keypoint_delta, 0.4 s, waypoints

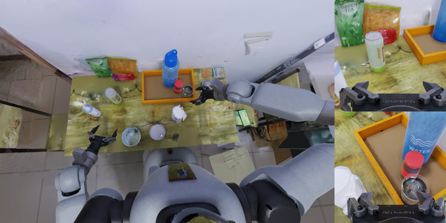R 158 781 308, -51 82 27, 46 -1 89, 85. L -326 766 114, 14 59 80, 98 2 -19, 102. Camera 957, 0 97 26, 100 -1 0

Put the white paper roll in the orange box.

R420481368510500581576502511
